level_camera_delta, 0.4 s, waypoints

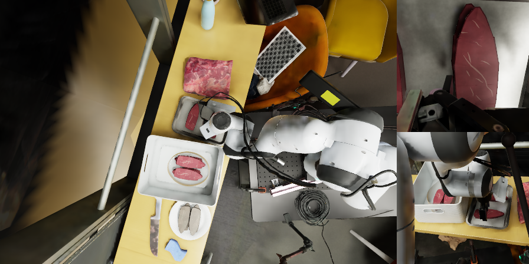R 92 1143 68, 2 100 0, 97 -2 -25, 89. Camera 1175, 0 100 3, 100 0 0

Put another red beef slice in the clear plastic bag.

R488510506500497502499
